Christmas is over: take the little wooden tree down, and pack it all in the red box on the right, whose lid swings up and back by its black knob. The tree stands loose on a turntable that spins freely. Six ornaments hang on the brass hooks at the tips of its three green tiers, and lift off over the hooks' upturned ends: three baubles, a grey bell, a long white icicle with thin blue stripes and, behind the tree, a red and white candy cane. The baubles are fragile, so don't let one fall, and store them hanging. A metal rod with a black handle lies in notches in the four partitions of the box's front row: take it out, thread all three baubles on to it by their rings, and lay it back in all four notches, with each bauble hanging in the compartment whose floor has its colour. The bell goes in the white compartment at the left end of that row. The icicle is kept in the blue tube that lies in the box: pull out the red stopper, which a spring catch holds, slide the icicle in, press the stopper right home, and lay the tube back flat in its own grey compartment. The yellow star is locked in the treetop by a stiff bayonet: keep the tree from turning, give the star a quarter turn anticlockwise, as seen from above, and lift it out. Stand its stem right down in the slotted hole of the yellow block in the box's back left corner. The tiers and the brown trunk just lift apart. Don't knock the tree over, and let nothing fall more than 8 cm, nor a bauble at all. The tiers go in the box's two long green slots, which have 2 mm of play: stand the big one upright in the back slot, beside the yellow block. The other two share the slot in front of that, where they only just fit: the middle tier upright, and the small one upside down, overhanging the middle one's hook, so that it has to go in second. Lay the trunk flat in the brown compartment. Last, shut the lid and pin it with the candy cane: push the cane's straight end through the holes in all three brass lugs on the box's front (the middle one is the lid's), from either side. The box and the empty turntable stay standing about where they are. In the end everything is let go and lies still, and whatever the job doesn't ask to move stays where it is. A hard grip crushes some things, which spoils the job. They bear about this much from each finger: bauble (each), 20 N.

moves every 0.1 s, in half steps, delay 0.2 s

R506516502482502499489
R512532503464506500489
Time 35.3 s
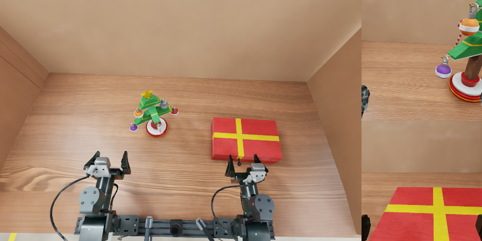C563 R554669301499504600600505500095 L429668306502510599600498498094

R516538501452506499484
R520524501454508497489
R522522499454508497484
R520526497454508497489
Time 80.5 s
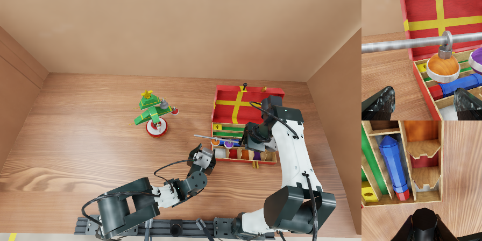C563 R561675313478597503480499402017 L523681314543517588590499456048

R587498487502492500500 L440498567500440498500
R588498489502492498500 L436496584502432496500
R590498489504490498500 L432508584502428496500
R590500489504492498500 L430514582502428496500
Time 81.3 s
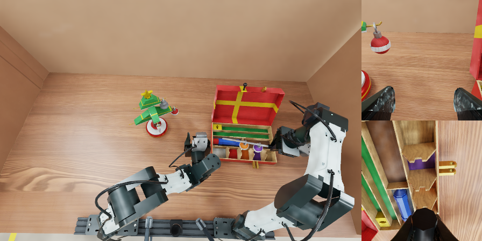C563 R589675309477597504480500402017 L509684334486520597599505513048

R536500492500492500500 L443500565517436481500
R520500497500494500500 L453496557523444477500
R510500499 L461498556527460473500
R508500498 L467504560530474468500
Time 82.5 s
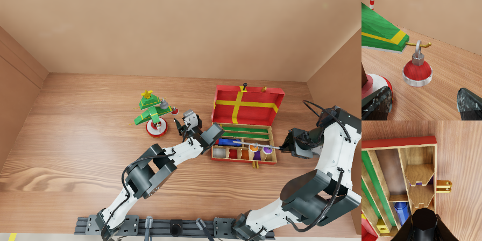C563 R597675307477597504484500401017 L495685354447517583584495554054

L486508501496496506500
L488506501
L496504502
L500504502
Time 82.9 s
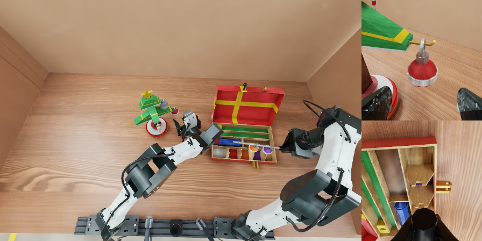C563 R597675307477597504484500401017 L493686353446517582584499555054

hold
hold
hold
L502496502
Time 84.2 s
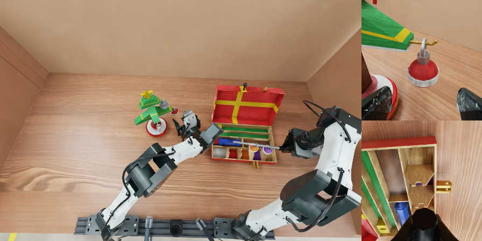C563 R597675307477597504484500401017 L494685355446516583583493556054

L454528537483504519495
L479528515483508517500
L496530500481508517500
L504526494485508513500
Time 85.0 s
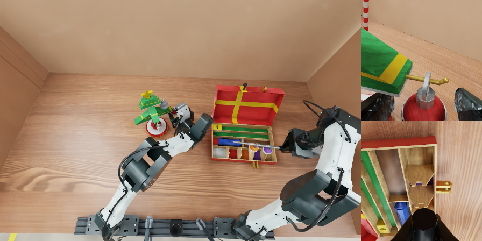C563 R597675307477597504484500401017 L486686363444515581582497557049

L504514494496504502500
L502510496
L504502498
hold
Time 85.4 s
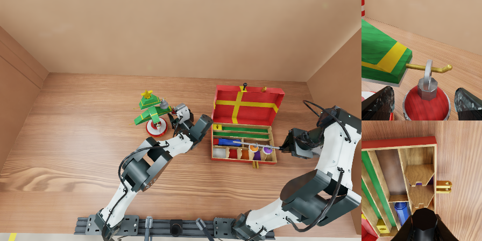C563 R597675307477597504484500401017 L486688363445516582583499556049

hold
hold
hold
L500498500500500500495
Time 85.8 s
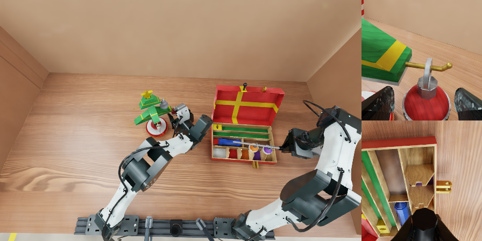C563 R597675307477597504484500401017 L486688363445516582583499556049

L500498500500500500495
L500498500500500500495
hold
hold
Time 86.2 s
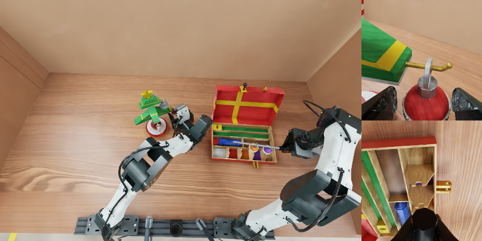C563 R597675307477597504484500401017 L486688363445516582583499556043

hold
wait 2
L500498500500500500495
L500498500500500500495
L500498500500500500495
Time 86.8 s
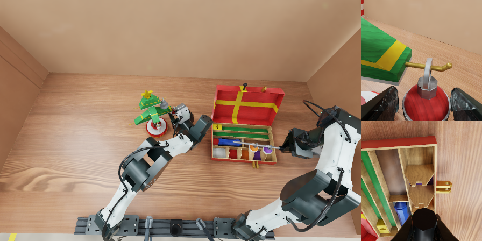C563 R597675307477597504484500401017 L486688363445516582583499556040

hold
hold
hold
hold
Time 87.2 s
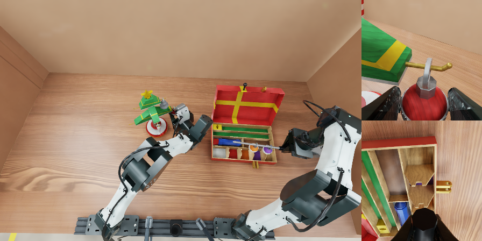C563 R597675307477597504484500401017 L486688363445516582583499556037

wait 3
L504490500
L508482500
L508480500
L510476503506500496500
L519472509508500494500
L527470513508500494500
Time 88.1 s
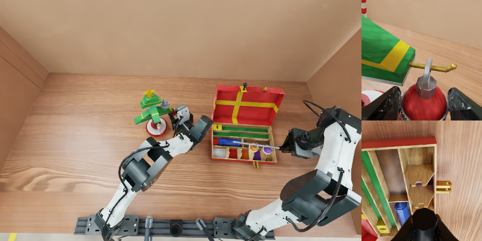C563 R597675307477597504484500401017 L485689362445517582583503555037

L537468518508500494500
L543474520506500494500
L549484521506498494500
L555488523508498494500
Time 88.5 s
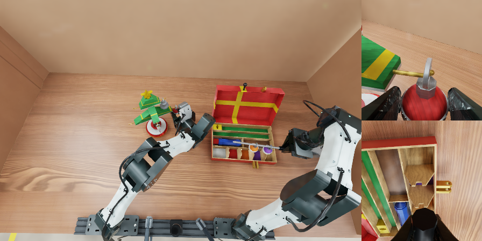C563 R597675307477597504484500401017 L489685364446517582584504555037

L545484490509512489500
L528480456510524491500
R482500503 L504482430502532500500
R466500506 L496462430498534506500
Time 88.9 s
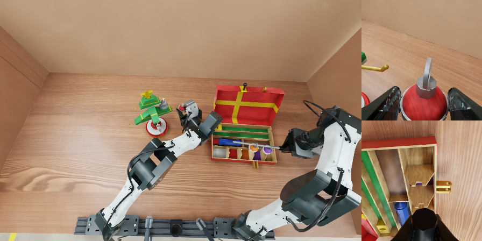C563 R597675307477597504484500401017 L496688363451516585586497550037

R454500506 L493448436498532504500
R440500507 L493452438498532504500
R422492510 L489460412500544502500
R410486509 L486464389500554500500
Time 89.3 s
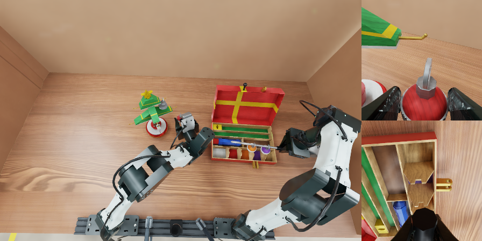C563 R593677308476597502484498401017 L493686351465516592593499536037

R400484509 L492466392498554504500
R400486507 L505468412498552502500
R400488505504506500500 L527472442500536500500
R400490505504506502500 L544478460500524498500
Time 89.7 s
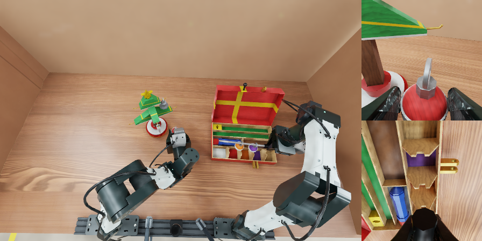C563 R580676311478598502486499401017 L489684333489517598599500511037

R400490505502506502500 L553476477502514494500
R400490505502506504500 L549474487504508492500
R402492503502508504500 L536468500505502490500
R406492503502508504500 L526468505507500488500
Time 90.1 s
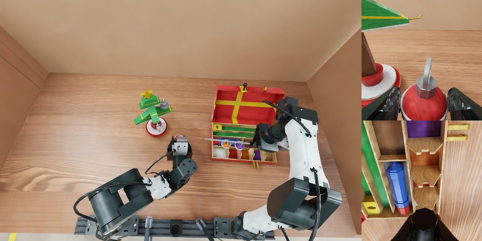C563 R565676314479598502487499401017 L494685326499520598600504500037

R420490500502508504500 L514476505505498490500
R434490498502508504500 L510478505506498492500
R456492492502506504500 L510478505506498492500
R471492490502504504500 L510478505504498492500
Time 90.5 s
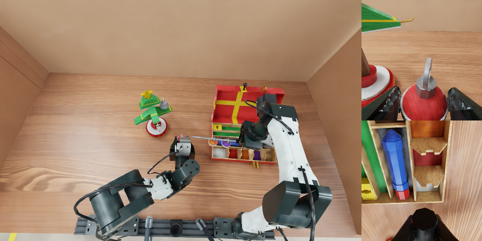C563 R554676316479598502486499401017 L496684326500519598600503500037

R481492489 L510480505504498492500
R483490489 L506486504504500494500
R483490489 L502492500
R483490491 L500496500
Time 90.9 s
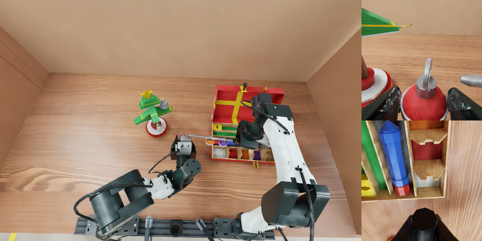C563 R552676316479598502484498401017 L497682327500517599600500500037

R486492493
R490496495
R494500498
hold
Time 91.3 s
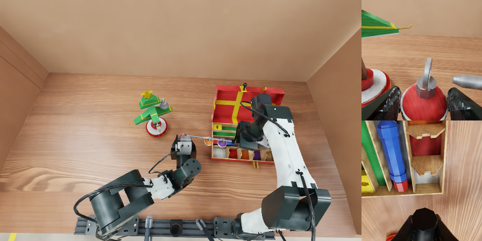C563 R550675315478597503484500401017 L497681327500517599600499500037

hold
hold
hold
L506500498
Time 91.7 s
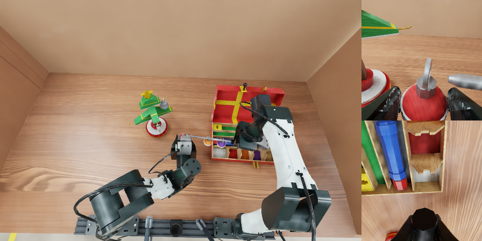C563 R550675315478597503484500401017 L498681327500516599600499500037

L510500493
L516500491
L512500495
L508500500
L502502502
L502504502
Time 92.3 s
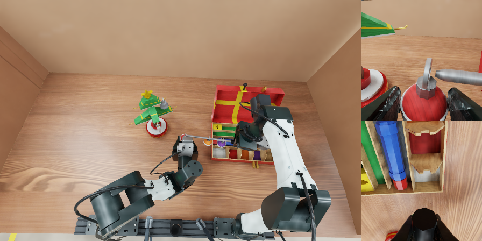C563 R550675315478597503484500401017 L499681326501516599600499499037

L502504502
L504504502
L502504502
L502506500
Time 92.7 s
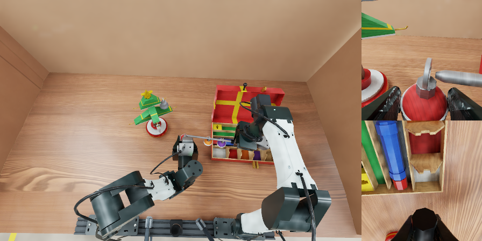C563 R550675315478597503484500401017 L499680326500516599600499500037

L500508500
L500508500
L500506500
L500506500
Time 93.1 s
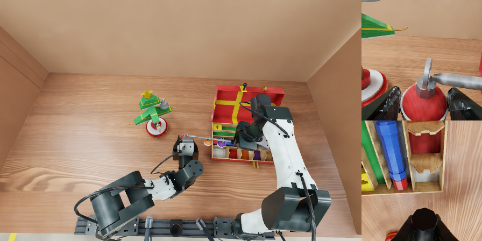C563 R550675315478597503484500401017 L500680326500516599600499500037

hold
hold
hold
hold
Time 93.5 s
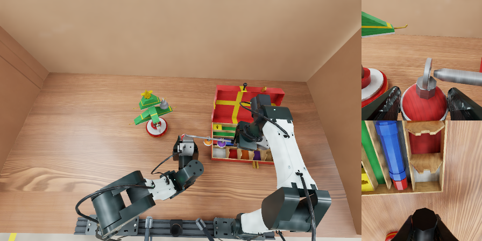C563 R550675315478597503484500401017 L500681326500516599600499500037

hold
L504498500
L506498498
L510498497
L512500497
L514502497
L516500497
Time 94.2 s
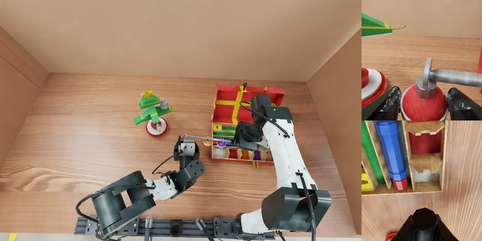C563 R550675315478597503484500401017 L501681326500516599600499500037

L516500495
L514498497
L508498498
L504498498
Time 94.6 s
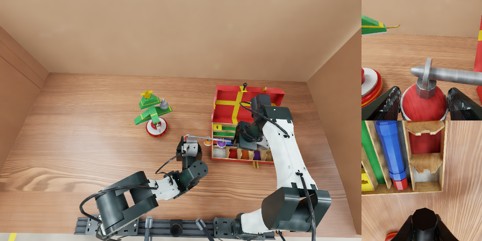C563 R550675315478597503484500401017 L504681325500516599600500500037

hold
hold
L510500497
L518500497
L522500497
